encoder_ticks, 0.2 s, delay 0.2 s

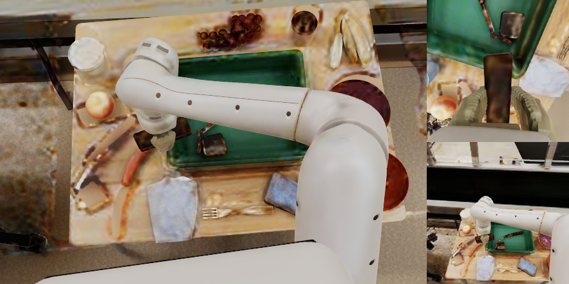R joints -8 48 69 81 -43 79 -40, 530 47 134, 0 0 -100, -97 -23 0, 40. Camera 134 -12 1250, 31 -4 -95, -13 -99 0
1957,2597,2835,2971,1559,2946,1589,40

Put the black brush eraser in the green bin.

1950,2607,2817,2941,1560,2948,1574,0
